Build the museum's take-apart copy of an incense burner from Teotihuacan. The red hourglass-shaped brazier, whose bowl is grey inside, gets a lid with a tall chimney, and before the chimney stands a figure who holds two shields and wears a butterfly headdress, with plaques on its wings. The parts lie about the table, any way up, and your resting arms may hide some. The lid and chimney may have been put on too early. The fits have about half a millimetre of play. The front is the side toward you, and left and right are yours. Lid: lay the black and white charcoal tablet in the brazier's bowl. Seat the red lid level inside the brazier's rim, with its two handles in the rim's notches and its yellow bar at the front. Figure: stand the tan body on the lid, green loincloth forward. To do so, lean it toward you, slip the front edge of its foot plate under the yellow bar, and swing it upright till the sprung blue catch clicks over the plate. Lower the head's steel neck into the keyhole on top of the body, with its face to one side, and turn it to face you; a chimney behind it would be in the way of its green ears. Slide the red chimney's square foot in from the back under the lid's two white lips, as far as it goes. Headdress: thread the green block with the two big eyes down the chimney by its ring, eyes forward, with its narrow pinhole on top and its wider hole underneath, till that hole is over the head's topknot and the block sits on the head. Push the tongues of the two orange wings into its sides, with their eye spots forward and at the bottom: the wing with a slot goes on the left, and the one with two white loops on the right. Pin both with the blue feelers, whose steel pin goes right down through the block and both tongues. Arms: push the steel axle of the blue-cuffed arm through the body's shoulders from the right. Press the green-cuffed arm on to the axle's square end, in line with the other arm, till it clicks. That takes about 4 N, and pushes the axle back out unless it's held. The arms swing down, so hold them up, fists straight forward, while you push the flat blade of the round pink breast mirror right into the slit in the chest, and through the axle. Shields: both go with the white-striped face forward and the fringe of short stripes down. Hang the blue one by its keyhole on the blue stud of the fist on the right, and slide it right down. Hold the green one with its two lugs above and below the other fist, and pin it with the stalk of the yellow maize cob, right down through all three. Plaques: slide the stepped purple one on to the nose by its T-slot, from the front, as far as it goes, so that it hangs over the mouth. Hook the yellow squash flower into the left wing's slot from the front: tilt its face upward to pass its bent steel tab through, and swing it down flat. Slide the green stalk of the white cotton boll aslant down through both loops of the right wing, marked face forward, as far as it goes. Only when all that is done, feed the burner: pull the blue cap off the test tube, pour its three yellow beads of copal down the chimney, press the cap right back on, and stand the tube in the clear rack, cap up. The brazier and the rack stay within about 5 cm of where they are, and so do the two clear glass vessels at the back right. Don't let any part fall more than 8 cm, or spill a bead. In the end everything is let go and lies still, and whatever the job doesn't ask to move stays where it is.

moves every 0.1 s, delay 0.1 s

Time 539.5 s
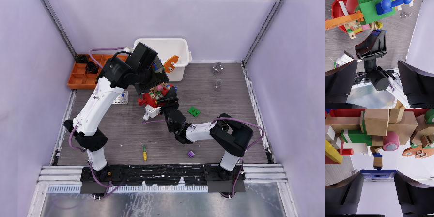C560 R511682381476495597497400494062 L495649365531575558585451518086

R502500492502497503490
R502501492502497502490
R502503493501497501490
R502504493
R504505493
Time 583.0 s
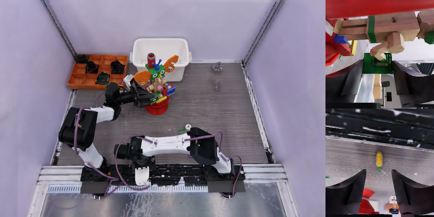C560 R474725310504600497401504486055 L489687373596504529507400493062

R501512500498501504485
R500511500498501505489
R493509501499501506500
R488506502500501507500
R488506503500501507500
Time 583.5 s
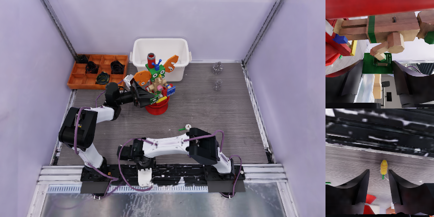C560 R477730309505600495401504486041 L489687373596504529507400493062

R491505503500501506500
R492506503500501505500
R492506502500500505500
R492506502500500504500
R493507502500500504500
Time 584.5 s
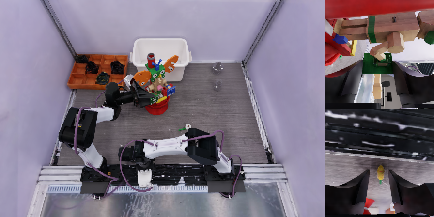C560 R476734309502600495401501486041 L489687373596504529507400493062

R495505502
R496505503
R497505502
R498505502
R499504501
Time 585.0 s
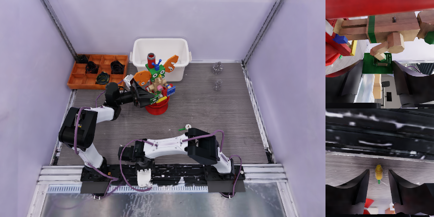C560 R475734310500600495401499487041 L489687373596504529507400493062

R500504500
R501503500
R501503500
hold
hold
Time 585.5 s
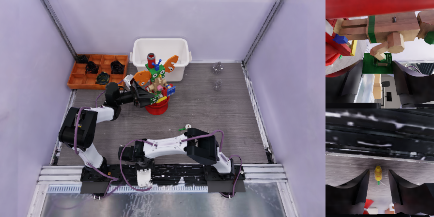C560 R475735310500600495401499486041 L489687373596504529507400493062

hold
hold
hold
R500499500500500500460
R500499500500500500460
R500499500500500500474
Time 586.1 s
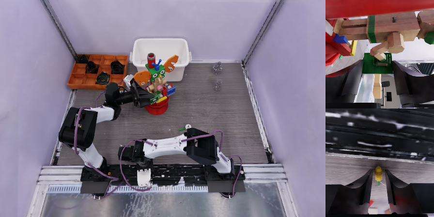C560 R475735310500600495401499486015 L489687373596504529507400493062

R500499500500500500486
R500499500500500500486
R500500500500500500486
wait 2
R500492500
R501485500
R501474500
R499463500
R496458500
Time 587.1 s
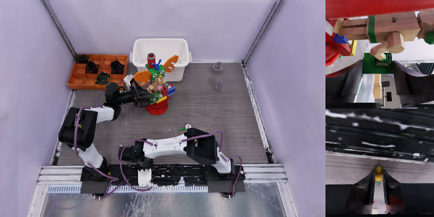C560 R476733310503600494401502486015 L489687373596504529507400493062

R496457500501500503490
R499465500501501503490
R500471500501500503490
R498475500501501504490
R496477500501501505490
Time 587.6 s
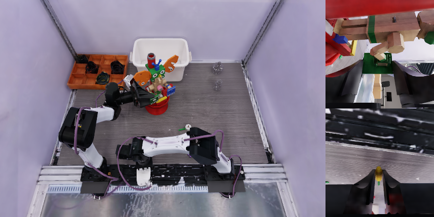C560 R476728310505600494401504486015 L489687373596504529507400493062

R494477500501501506490
R494477500501500506490
R494479500501500506490
R496486500501501504490
R498496500
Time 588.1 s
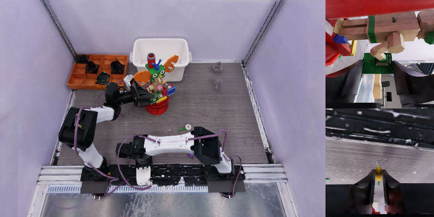C560 R475723310500600495401499486015 L489687373596504529507400493062

R501503500
R501505500
R501505500
R501505500
R501505501
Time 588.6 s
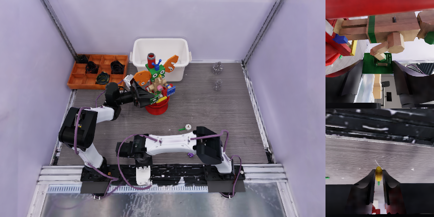C560 R475721310499600495401498487015 L489687373596504529507400493062

R500505501
R500505501
R500505501
R500505501
R500504501
R500503500
hold
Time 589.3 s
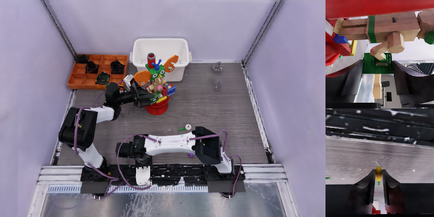C560 R475722310500600495401499487015 L489687373596504529507400493062

hold
hold
R492497504498508506490 L500500500500500500525
R485493507495517512490 L500500500500500500525
R478484516491528519490 L500499500500500500522
R475475524488536526490
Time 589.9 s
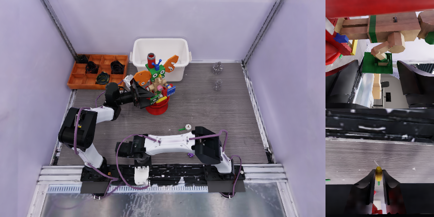C560 R472722312494600494400494498015 L489687373595505529507400494084

R476463531485541531490
R476451534483543535490
R476441534481542537490
R476438535480541538490
R480436535478539539490
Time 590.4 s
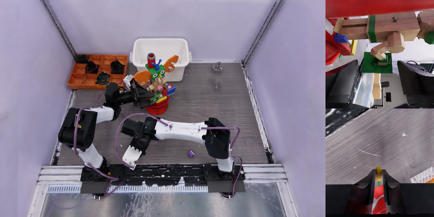C560 R468709329457590493421466550015 L489687373595505529507400494084

R484433535477537540490
R488425535476534543490
R491416536476532545490
R498411535478528545490
R505408534481524544490
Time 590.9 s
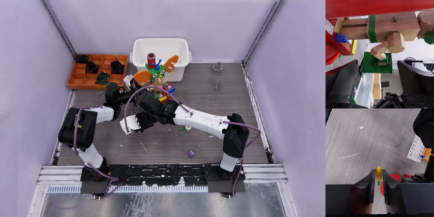C560 R470690346424564505472460587015 L489687373595505529507400494084

R509416526484518540490
R510423519487513537490
R510428512490509534490
R510430509491506533490
R513431510494505532490 L495500497501501500500
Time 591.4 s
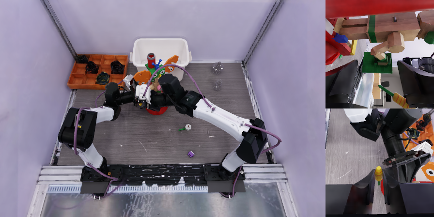C560 R476670356409537517506471596015 L489687373596505529507400494085

R517432511496504532490 L490500493501503500500
R517439510498502530490 L481501489
R516444509500500528490 L473502486499503501500
R514455509502499525490 L470502495497488503500
R513465510503498522490 L470500505495475505500
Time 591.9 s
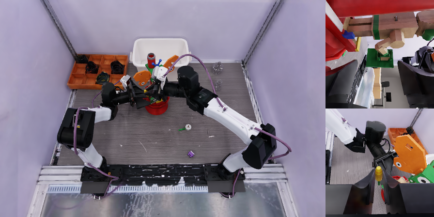C560 R483655365404510525524486596015 L482689373595506531508400496086

R513477510503499517490 L483487491501466507500
R512484509503499514490 L495474479507461509500
R509486506504498512490 L504469462513468507500
R507488504505498511490 L511470454515476504500
R506489503505497510490 L506483464511484501500
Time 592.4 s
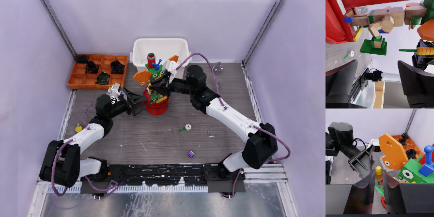C560 R487654370404499528528492596015 L482680361579508561517402492086

R505491503505498509490 L502494474507489500500
R505494503505498508490 L498498489504493500500
R505497504505498507490 L497498496503495499500
R505501504505498506490 L497496498503497498500
R504503504505499505490 L499494497503498498500
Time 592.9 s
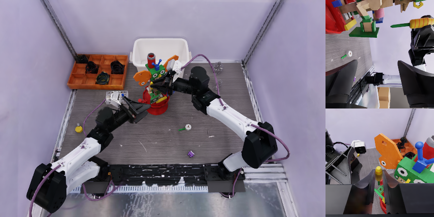C560 R489655372404494528528494596015 L483681355573508568520402491086

R503505502505499504490 L500493496504499498500
R501507500505499504490 L500492495504500498500
R501509499504499503490 L500491496504500497500
R501511499503499502490 L500492497504500498500
R501506499503499502490 L501493499503500498500
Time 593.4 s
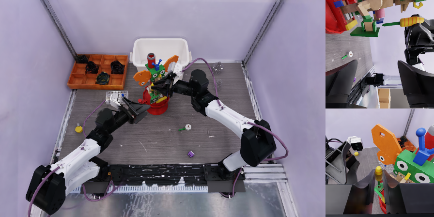C560 R489661373404494528528495596015 L482680354572507569519402490086

R501500499504499502490 L501494500
R501496499505499503490 L500496500
R501495499505499503490 L500498500
R501495499505499503490
R501496499504499503490
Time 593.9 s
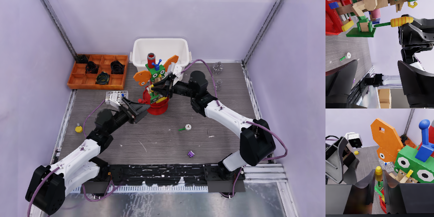C560 R489661373404493528528495596015 L483679354573504569518402487086

R501497498504499502490
R501496499503499502490
R501496500
R501497500
hold
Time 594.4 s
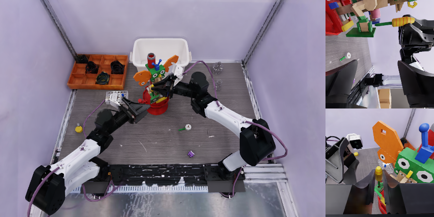C560 R490660373404490527528492596015 L483679354573504569518402487086

hold
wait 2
R501503499501500500490
R503505497502500501490
R503505497503500502490
R502502497504500502490
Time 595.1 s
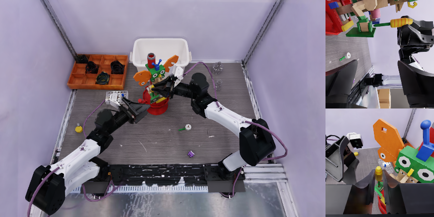C560 R490663372404490527527492596015 L483679354573504569518402487086

R501497499504500502490
R500496499504500502490
R500496499503500502490
R500497500
R500497500
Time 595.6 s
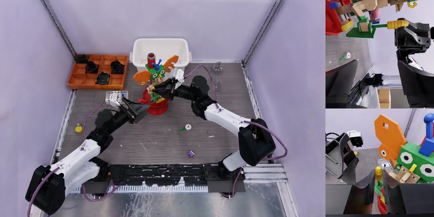C560 R490664372404488526528490596015 L483679354573504569518402487086

R500497500
hold
hold
hold
hold
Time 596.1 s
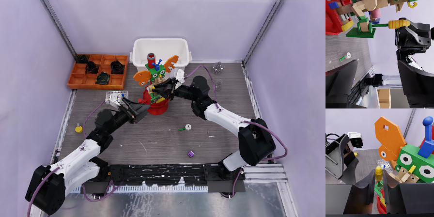C560 R490663372404487526528489595015 L483679354573504569518402487086

hold
R499502499
R499503498
R499502498
R499501498
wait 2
R499500499
R499501499
R499502500
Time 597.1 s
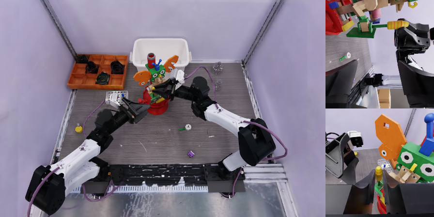C560 R490664372404487526528489595015 L483679354573505569518402488086

R499503500
R499502501
R500502501
R500502501
R499502501
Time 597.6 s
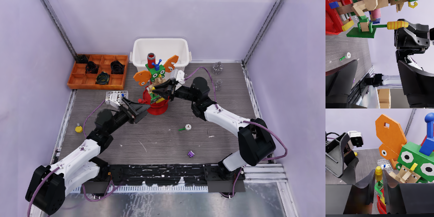C560 R490664372404487526528489595015 L483679354573505569518402488086

R499502501
R499502501
R500502501
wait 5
R499500501
R498500501
R498501502
R499501502
R499500502
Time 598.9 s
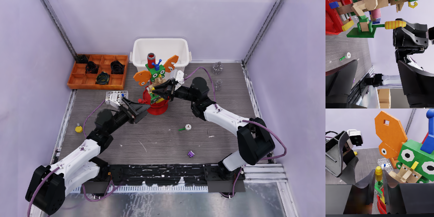C560 R490665372404488526528490596015 L483679354573505569518402488086

R499500501
R500500501
R500501501
R500502501
R500503501
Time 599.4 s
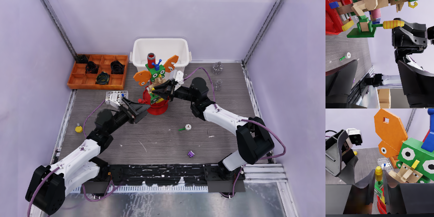C560 R490666372404488526528489596015 L483679354573505569518402488086

R500502501
hold
hold
hold
hold
hold
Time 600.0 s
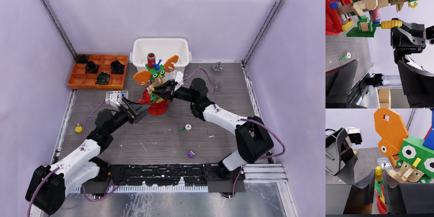C560 R490667373404487526528489596015 L483679354573505569518402488086

hold
R500501500
R499503500
R499505500
R498507501
R498508501
R498508501
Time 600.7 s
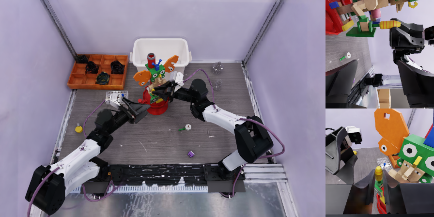C560 R490668373404487526528489595015 L483679354573505569518402488086

R498507501
R499506501
R498506500
R498507500
R498507500
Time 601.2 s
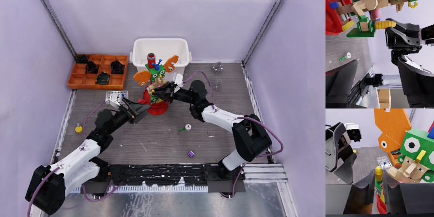C560 R490671373404487526528489595015 L483679354573505569518402488086

R498507501
R498505500
R499503500
hold
hold
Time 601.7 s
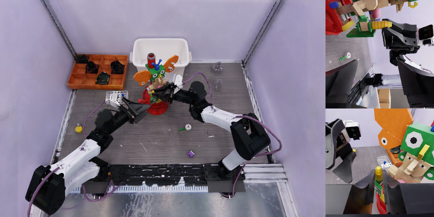C560 R490672373404487526528489595015 L483679354573505569518402488086

hold
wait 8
R499501500499500499528
R499501500499500499528
R499501500499500499525
hold
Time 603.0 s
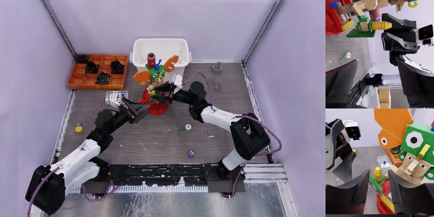C560 R489673373405487527528489595042 L483679354573505569518402488086

hold
hold
R500498500
R500497500
R500496500
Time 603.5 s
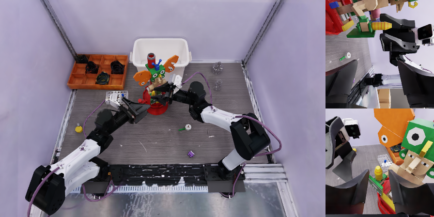C560 R489674373404488527528491595042 L483679354573505569518402488086

R506495497502499501500
R511495495503498502500
R520496492503497502500
R527498487502496501500
R535513488497503495500
R538526489493509489500
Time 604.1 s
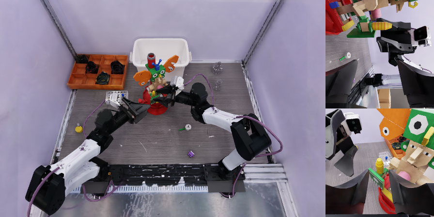C560 R494677372404490527527491596042 L483679354573505569518402488086

R524543471491508479524
R512556457491506471524
R507568448492501463518 L499509504498500510500
R506577442493497458500 L499518507497500519500
R520583446495494452500 L497511510498501531500
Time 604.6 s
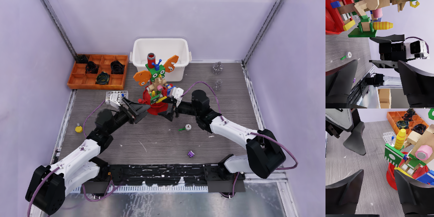C560 R497690356406520528526490596066 L482682354572510568523403490086

R530584449497492449500 L496497512501502539500
R542572448501486448500 L492473509507505541500
R548556449504482449500 L490462503509507542500
R555538452506477451500 L487456496510507537500
R560528455507474452500 L487452493510507531500
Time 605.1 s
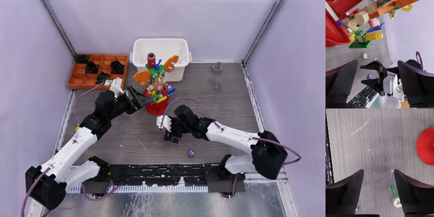C560 R507716334432573512499483599066 L482666359567530568558421478086

R567519459506471453500 L489459492508505521500
R572513461506469454500 L492466494507503514500
R574503467505467455500 L495484495504502509500
R575496471504466456500 L497495497501501506500
R551493481505471469500 L498499499500500504500
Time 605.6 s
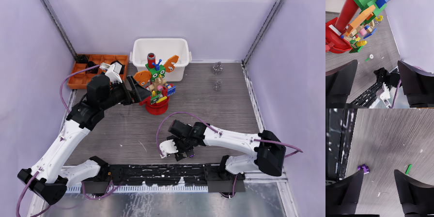C560 R527721320477597500453489587066 L480653357565534568568434468086

R527495488505476481500 L499497500
R519505492502485488500 L500494500
R519514494500492490500 L500492500
R518514496499498491500 L500491501
R518513495498499492500 L500494501
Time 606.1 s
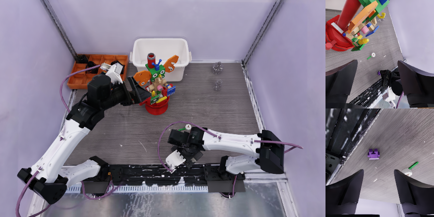C560 R533722316493600500435495575066 L480653357564535568569435468086

R512507496498500495500 L500498501
R509505496498500496500
R509505496498500496500
R509505496498500496500
R509504496499500497500
R506503497
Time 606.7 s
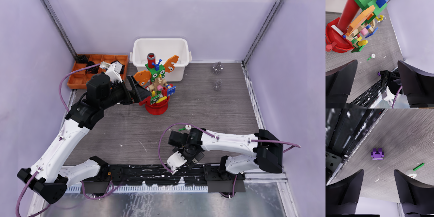C560 R535723316496600500434498575066 L480652358564535569569436468086

R504501498
hold
hold
hold
R498506499500500499490
R496514499499500499490
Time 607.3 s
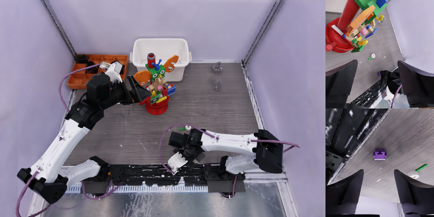C560 R536724315497600499434499575064 L480652358564535569569436468086

R496513499499500499493
R495517500
R493515501
R493516501
R493512501
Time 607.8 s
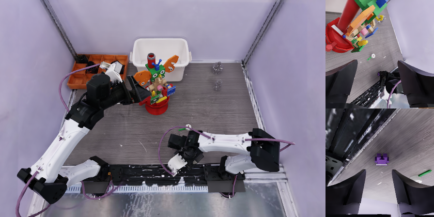C560 R536729315500600498433502574057 L480652358564535569569436468086

R493510501
R493510502
R494511501
R495509501
R495509501
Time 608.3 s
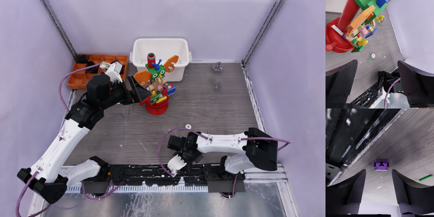C560 R536732315500600498433501574057 L480652358564535569569436468086

R494509501
R495508501
R495506501
R495504501
R496503501
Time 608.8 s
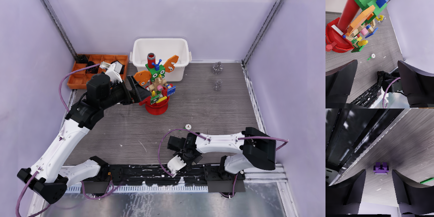C560 R535734315500600498433501574057 L480652358564535569569436468086

R497503500
R497503500
R498503500
R498502500
hold
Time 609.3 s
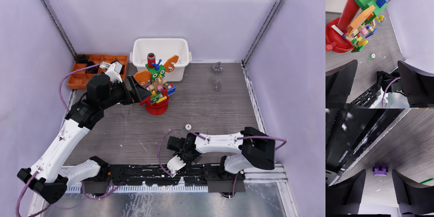C560 R535735315499600498433501574057 L480653358564535569569436468086

hold
hold
hold
hold
R501500499500500499460
R500500499500500500460
